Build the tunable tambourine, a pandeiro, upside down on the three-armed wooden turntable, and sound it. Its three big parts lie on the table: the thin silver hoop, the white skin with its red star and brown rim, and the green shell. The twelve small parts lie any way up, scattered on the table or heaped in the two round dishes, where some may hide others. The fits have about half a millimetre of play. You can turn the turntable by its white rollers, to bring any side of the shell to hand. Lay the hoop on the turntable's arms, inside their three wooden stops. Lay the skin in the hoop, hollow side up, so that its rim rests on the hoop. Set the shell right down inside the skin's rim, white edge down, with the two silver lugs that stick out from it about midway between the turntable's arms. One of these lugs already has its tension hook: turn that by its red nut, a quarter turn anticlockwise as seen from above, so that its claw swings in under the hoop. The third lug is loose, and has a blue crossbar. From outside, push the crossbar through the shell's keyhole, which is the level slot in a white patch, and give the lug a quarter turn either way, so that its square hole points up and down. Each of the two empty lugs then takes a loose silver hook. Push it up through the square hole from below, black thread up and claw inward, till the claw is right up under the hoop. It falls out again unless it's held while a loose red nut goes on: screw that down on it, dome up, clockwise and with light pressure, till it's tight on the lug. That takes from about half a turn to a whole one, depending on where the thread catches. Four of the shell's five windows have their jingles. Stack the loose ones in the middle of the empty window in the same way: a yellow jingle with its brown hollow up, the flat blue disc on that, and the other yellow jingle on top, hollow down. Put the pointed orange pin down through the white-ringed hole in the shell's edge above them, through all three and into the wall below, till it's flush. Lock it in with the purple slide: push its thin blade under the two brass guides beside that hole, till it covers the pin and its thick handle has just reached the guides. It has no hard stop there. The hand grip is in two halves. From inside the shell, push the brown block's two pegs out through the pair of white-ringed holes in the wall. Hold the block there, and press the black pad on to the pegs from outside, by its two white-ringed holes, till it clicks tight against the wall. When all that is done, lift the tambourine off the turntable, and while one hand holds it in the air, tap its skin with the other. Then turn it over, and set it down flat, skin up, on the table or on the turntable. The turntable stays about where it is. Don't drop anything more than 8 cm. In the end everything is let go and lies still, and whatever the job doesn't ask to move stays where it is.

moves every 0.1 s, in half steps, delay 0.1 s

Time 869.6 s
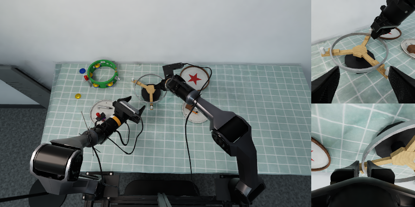C568 R510697360488587548402498479014 L475686330555537575581500441075

R563450520501498497512
R575464525501498497507
R585482526
R586496523
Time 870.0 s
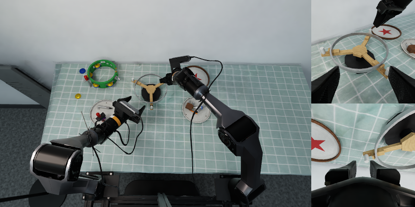C568 R518689364487586549402497479025 L475686330555537575581500441075

R582502521
R582502523
R581504526
R578504525
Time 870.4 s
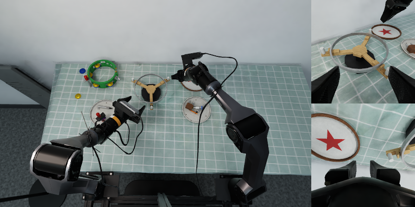C568 R532690369488587548402498479025 L475686330555537575581500441075

R578508525
R581512526501496497500
R575514525
R578522525
